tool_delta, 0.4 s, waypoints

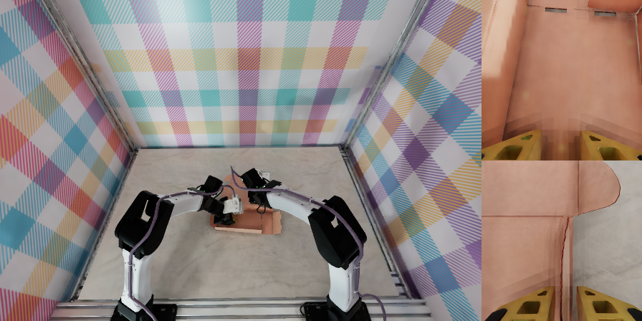R 78 791 470, 7 84 54, 100 -3 -8, 13. L -33 846 397, 65 76 -1, -2 1 -100, 24. Camera 860, -1 77 64, 100 1 0

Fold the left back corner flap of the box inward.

R495500494507477502527 L491506504498497497499
